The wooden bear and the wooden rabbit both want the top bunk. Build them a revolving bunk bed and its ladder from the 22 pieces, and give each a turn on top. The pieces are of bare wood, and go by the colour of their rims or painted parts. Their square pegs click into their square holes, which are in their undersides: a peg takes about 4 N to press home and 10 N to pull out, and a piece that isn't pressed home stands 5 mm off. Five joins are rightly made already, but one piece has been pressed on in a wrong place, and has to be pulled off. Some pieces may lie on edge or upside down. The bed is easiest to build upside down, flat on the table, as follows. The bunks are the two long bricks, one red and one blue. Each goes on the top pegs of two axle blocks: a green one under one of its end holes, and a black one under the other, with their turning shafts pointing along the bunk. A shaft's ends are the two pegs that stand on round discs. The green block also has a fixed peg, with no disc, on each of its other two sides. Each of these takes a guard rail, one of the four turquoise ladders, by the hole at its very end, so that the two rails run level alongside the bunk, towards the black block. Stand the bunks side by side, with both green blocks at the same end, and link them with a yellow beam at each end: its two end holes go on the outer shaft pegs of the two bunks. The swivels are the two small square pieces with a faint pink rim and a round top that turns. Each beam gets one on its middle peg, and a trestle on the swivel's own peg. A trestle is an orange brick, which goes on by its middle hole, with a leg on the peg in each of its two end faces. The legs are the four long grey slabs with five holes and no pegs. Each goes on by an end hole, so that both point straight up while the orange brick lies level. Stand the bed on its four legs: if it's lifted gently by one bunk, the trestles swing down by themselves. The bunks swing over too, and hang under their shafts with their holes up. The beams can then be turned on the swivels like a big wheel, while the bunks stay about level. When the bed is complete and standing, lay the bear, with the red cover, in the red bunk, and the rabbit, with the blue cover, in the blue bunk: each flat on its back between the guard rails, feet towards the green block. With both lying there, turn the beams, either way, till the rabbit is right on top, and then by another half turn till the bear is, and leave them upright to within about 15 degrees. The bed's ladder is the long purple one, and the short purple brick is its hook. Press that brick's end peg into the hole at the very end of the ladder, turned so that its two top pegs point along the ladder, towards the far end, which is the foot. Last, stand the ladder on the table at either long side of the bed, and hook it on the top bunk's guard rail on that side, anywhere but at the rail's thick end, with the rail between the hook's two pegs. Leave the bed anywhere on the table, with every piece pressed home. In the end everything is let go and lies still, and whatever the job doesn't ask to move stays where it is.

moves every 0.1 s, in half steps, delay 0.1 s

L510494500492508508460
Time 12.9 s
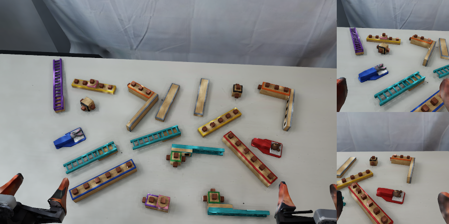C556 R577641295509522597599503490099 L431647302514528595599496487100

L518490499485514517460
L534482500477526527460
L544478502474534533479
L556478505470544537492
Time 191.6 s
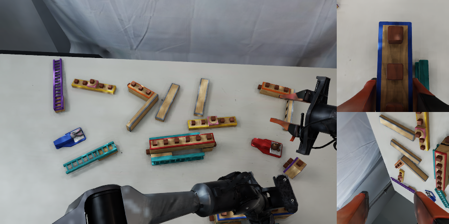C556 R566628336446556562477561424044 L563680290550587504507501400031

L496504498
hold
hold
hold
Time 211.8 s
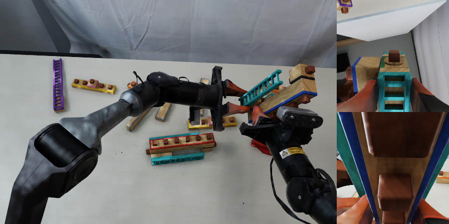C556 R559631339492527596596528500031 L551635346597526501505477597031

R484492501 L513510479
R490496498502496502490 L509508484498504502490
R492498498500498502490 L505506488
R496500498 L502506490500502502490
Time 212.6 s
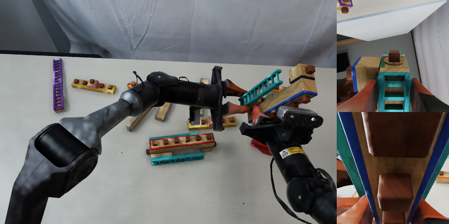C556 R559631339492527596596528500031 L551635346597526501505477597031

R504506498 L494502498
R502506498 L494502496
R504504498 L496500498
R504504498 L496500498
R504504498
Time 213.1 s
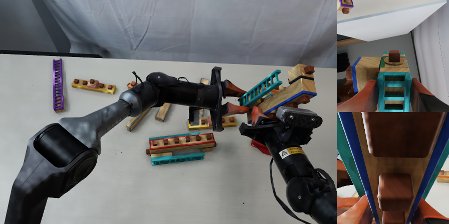C556 R558631338491528596596529500031 L551635346596526501505478597031

R502504498
R502502498
R504502498
R504502498
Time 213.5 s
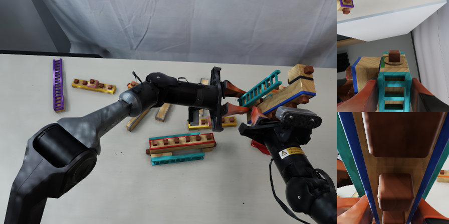C556 R558632338491528596596528500031 L551635346596526502504478597031

R504502498
R504502498
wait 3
R502502500
R500502500498500502490 L500500500
L500500500500500500515
L500500500500500500515
L500500500500500500512
R492500498 L498500506
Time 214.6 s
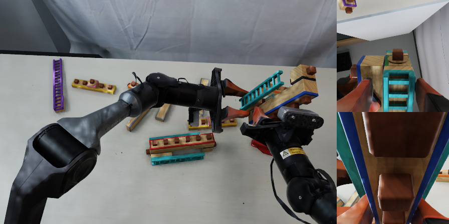C556 R559632338493528596595530499031 L551635344597526500506478597045

R492502498 L498502508
R492502498 L498502508
R494500498 L482498507
R494500500 L464492508
R496498500 L440484501516500509500
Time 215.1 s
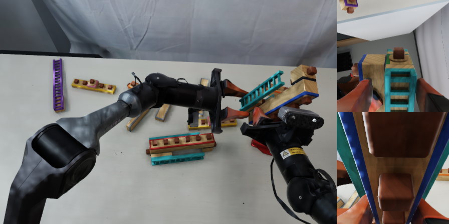C556 R559632338492529595595530499031 L549635344596527500506478597045

R496498500 L420474496531506517500
R480502505493496512490 L405474484549512526500
R462506508485494525490 L399478477560516531500
R438516509470494543490 L397486473564518535500
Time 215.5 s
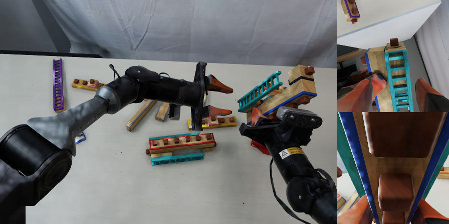C556 R557632338490530595595532499031 L537630343594535503511462592045

R424528508458494552490 L397492473564518539500
R420540500446498555490 L393496475562518541500
R422548494439502557490 L391500477562518541500
R425552483434506551490 L393504483560516541500
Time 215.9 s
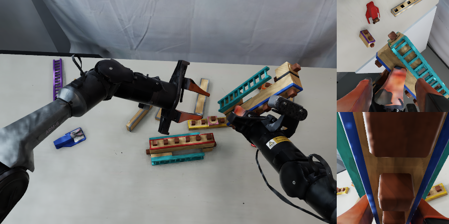C556 R546635339477545586582556492031 L520627337586551508531437571045

R427556477432512551490 L397506485556516541500
R432560469430518545490 L409506490548512536500
R434564465428522539490 L422506496540510532500
R436568459425524534490 L438506501531508525500
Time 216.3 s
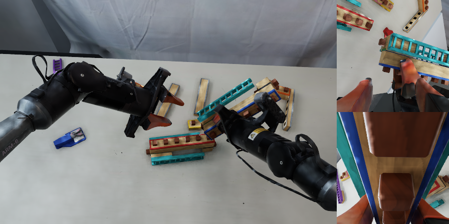C556 R534643335466566567562569463031 L504626332575564517551428547045

R438570453425524530490 L448506504527506521500
R437574445425526528490 L466506508519502513500
R435578437423528526490 L482504509510500508500
R431582431421530524490 L491504512506498504500
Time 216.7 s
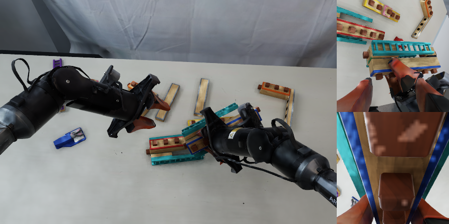C556 R524653328462582543544557431031 L497626331570568521560428535045

R428584425421530522490 L495504512504496502500
R430584423423530520490 L495502512
R432582423427530517490 L495502512
R443570433437526515490 L496502510
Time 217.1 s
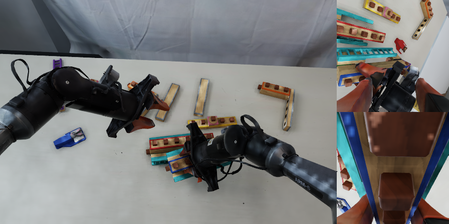C556 R511667316456589512524524406031 L497627331569569523560428535045

R453560440444522511490 L496502506
R466550454458518508490 L498502504
R474544459466514506490
R487540471476508503490
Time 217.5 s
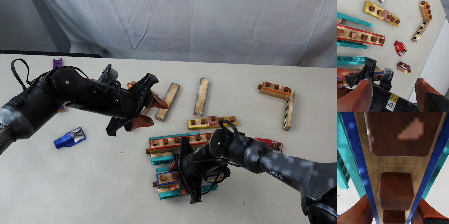C556 R505675311452588499513506401031 L496627332569569524560428535045

R495538476482506501490
R501530480486502501490
R503522482490502498490
R503518482490502498490
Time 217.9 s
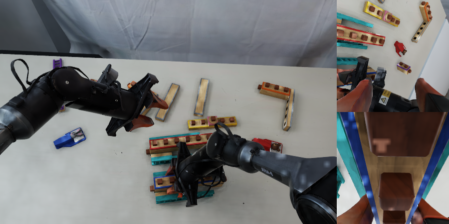C556 R503678310451587496512502401031 L496627332569569524560428534045

R503516484490502498490
R505516482490502498490
R505514482490502498490
R503512486492502498490
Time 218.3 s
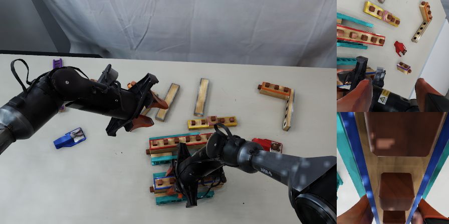C556 R504679309451587495511501401031 L496627332569569524560428534045

R502508492
R502504494
R500502496
hold
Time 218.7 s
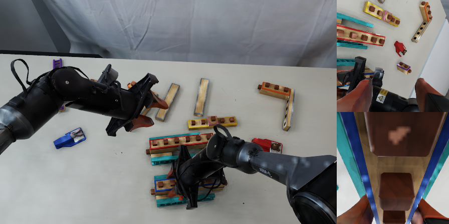C556 R504680308451587494511499401031 L496627332569569524560428534045

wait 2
R500500498
R502502496
R500502498
hold
R500500498500500500515
R500500498500500500515
R500500498500500500512
hold
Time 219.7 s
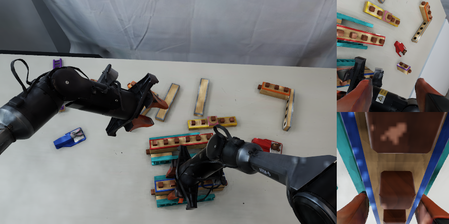C556 R504680308451587494510499401044 L496627332569569524560428534045

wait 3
R510484502
R518466503
R534434506
R549410510500498502500
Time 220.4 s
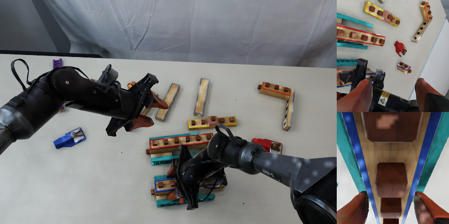C556 R505677307451587493510498401045 L496627332569569524560428535045

R552390532514484503500
R548382550530468505500
R541392562544454504507
R533406565552446502507
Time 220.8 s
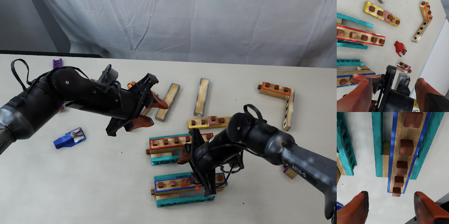C556 R512661312449586495519506402046 L496627332569569524560428535045

R527418565556442499500
R525424565558440499500
R525430565558440497500
R525434563558442495500
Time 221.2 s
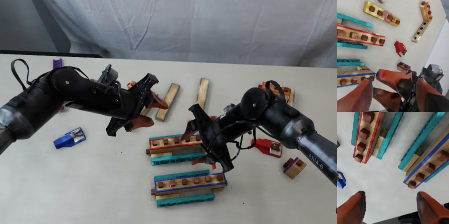C556 R516648323448585504548533418051 L496627332569569524560428535045

R527442561556442491500
R529452561556440489500
R533466561553440486500
R535478560551438486500
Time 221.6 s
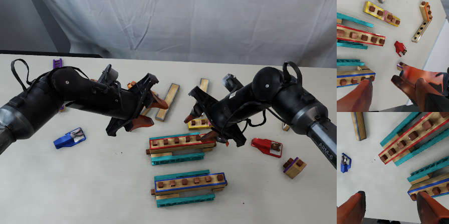C556 R520639333448584513573552456051 L496627332569569524560428535045

R535488560549438484500
R537496560549438482500
R537506560547436482500
R539514560545436480500
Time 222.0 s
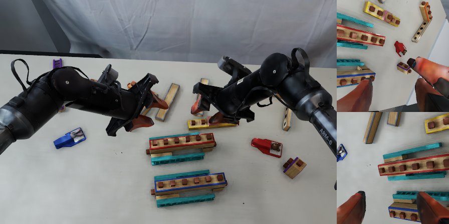C556 R525638342449584517585552497051 L496627332569569524560428535045

R541526560543434480500
R543534560543432480500
R545544558541432482500
R545552556539430482500
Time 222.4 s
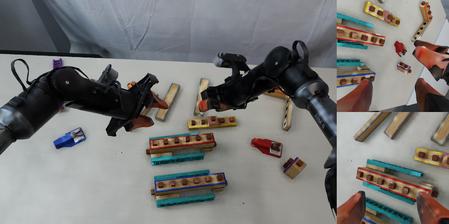C556 R531644351451585517583540539051 L496627332569569524560428535045

R544562552537430484500
R544568550537430486500
R544576546537430488500
R544580544537430488500
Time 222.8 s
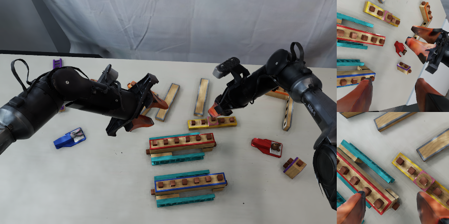C556 R537657356452587511562525575051 L496627332569569524560428535045

R542576540536436490500
R540570538534442492500
R534556534530454497500
R529546531526462497500
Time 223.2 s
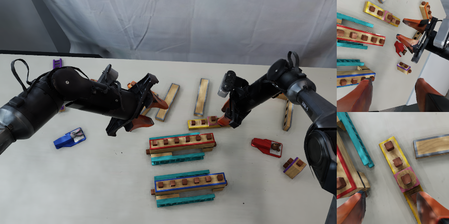C556 R542669359451587506535513593051 L496627332569569524560428535045

R523534529522470497500
R519528525518476497500
R509522524514486499500
R503520520510492500500
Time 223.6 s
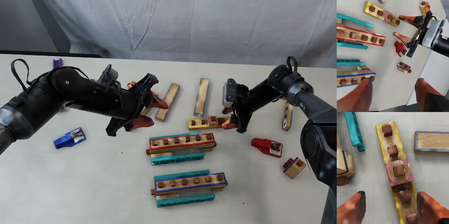C556 R545677361451587505519504598051 L496627332569569524560428535045

R501510520508498500500
R503502518508500500500
R503496518508500502500
R501494516508500502500
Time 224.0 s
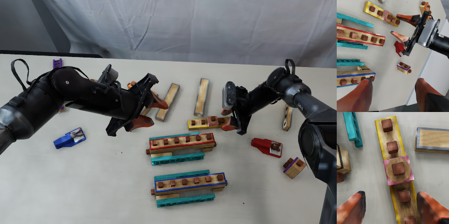C556 R545679361451587505516503599051 L496627332569569524560428535045

R503496516506500500500
R505496514
R503496512
R502498508
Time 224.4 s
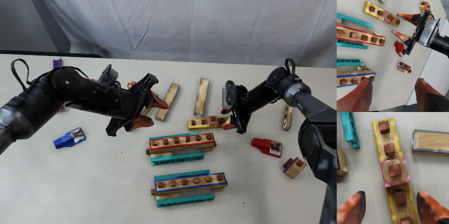C556 R545679362451587507516502599051 L496627332569569524560428535045

R502500506
hold
hold
hold
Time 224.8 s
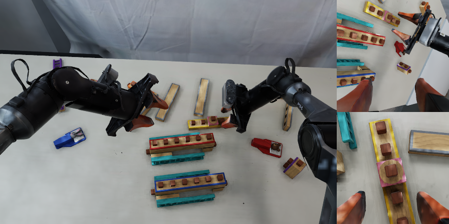C556 R545678363451587508516500599051 L496627332569569524560428535045

hold
R494514502
R488526503500502502500
R484532503
R484524501
R482522495
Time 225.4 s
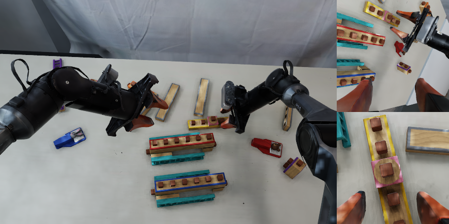C556 R545681365451587509518499598051 L496627332569569524560428535045

R482522491
R482522491
R482522491
R484522491
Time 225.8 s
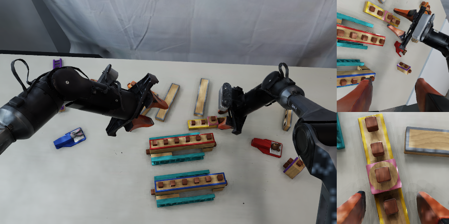C556 R544684365451587510518499598051 L496627332569569524560428535045

R486520491
R486518491
R488514491
R490510490
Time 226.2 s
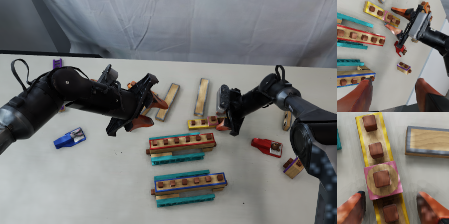C556 R543687365451587510518499598051 L496627332569569524560428535045

R492506490
R492504490
R492504490498498500460
R494504490498500500460
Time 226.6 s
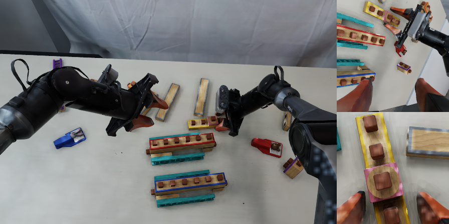C556 R542687365451587509517499598037 L496627332569569524560428535045

R496502494500500500463
R498502494498500500469
R498502494498500500469
R498502494498500500469
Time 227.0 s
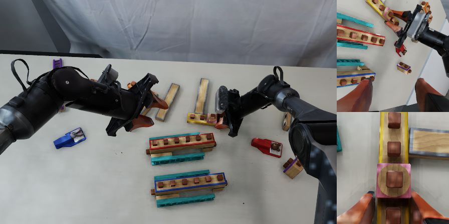C556 R542687365451587510518498598031 L496627332569569524560428535045

R498502494
R498502494
R498502494
R498502494
R498502496
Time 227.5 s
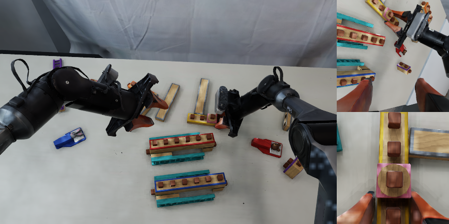C556 R542687365451587510517498598031 L496627332569569524560428535045

hold
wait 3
R498484498 L516502505506504500524
R498466498 L535506510512508497524
R489436486496510510490 L559510521522512495512
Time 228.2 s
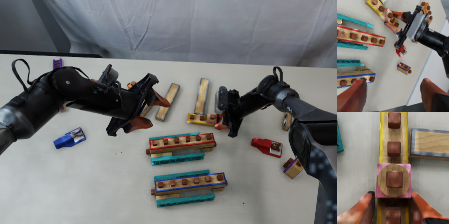C556 R541687363450586508518501598031 L497628333569569524561428533067

R483406483497520518490 L579510524530516491500
R473384477497536530490 L585512524532516491500
R467374472496548540490 L585514524534514492500
R470380467494554544490 L575514521530510495500
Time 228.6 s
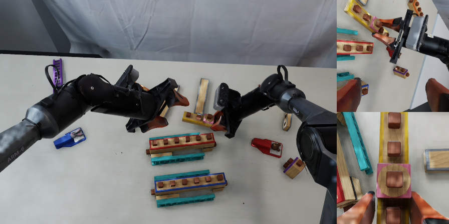C556 R535674355440580509531513594031 L510632337573562528560422517068

R479386471492558544490 L565512519528508497500
R489396476494558540490 L553510516522506499500
R495406480494558538490 L547510512520506499500
R503420486495552532490 L538508508516504499500
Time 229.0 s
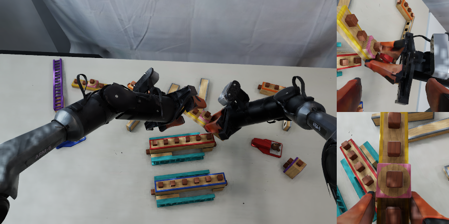C556 R530661347428567519550530581031 L518636339574559532561421506068

R510432490497546528490 L534506506514504499500
R514444495499540522490 L528502505512502499500
R516452499501534518490 L524502505510502500500
R518458503501530514490 L522500505506502498500
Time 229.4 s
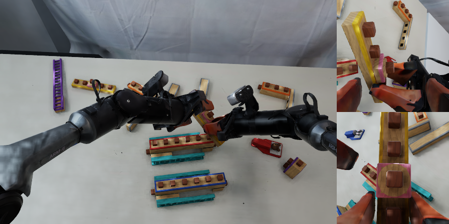C556 R529653341424556531561546565031 L522639341574558535561421500068

R518462505503526512490 L520500503
R519470511506520506490 L516496501
R517476517508512502490 L512492499
R517480521510508498490 L508490498
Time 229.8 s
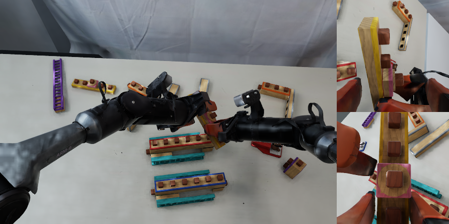C556 R529650339423552538563553557031 L524640341574557535561421499068

R517480521510506496490 L508490498
R517482521510506496490 L508490498
R517482521510506496490 L508490498
R513482517510504498490 L506492498
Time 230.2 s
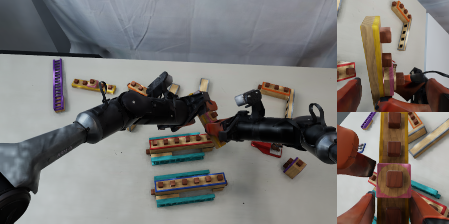C556 R530649339424552539564552556031 L524640341574557535561421499068

R509486514508502498490 L504494500
R504490508 L502496500
R502494506
hold
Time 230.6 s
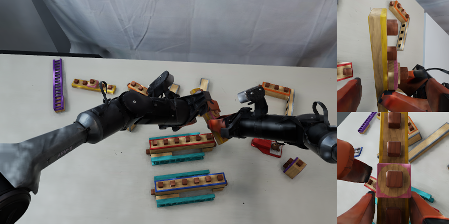C556 R531647341425551542566550557031 L525639341575556535561421498068

hold
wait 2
L512510505
L523518511
L527524513
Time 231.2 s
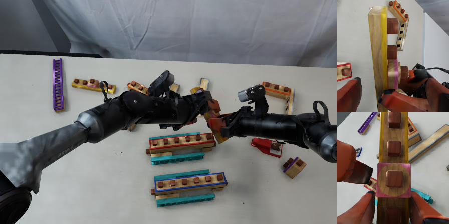C556 R531647341425551542566549557031 L527640342575556536560420498068

L518520509
L514518507
L512514507
L514516507
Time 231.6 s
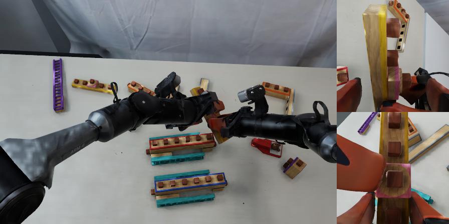C556 R531647341425551542566549557031 L529642343575556536560420498068

L514516507
L512514505
L510512506
L508512506
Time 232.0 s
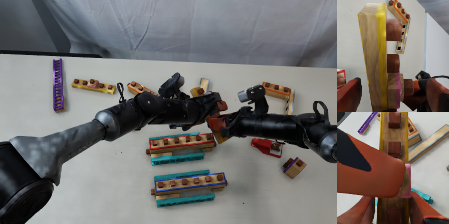C556 R531647341425551542566549557031 L532644344575556536560420498068

L506510504
L502508502
L500504500
hold
